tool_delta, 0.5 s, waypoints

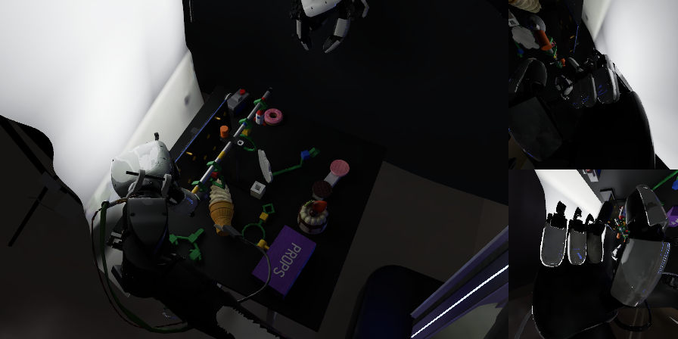R 149 633 738, -10 83 -55, 98 0 -18, 24, tips 36 96 70, 38 47 75, 22 74 7, 37 72 -7, 50 71 -23. L -124 615 354, 51 76 41, -53 -10 84, 33, tips 24 -99 78, 24 -40 80, 19 -76 9, 34 -74 0, 49 -77 -18. Camera 832, 0 84 54, 100 0 0

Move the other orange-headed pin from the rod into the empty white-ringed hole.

R500501500500500500506t500500500i500500500 L523498532500500500498t500500500i500500500
